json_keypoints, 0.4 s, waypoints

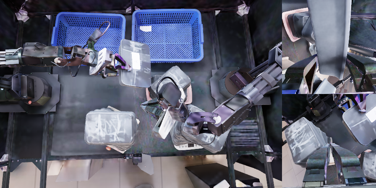R -126 -29 351, 33 78 -54, 82 -52 -25, 0. L 11 31 291, -6 -86 -50, 2 -50 86, 49. Camera -208 -14 952, 20 -1 -98, -3 -100 1
{"right": {"points": [-165.0, -122.4, 415.8, -133.8, -24.2, 353.5, -117.5, -34.5, 348.5]}, "left": {"points": [17.9, 135.0, 350.9, 11.4, 14.2, 320.5, 9.8, 48.6, 261.2]}}

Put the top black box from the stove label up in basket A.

{"right": {"points": [-170.1, -126.8, 420.7, -141.5, -27.4, 359.0, -125.0, -37.4, 353.9]}, "left": {"points": [20.6, 135.7, 349.5, 15.1, 25.3, 301.1, 15.2, 38.1, 278.7]}}
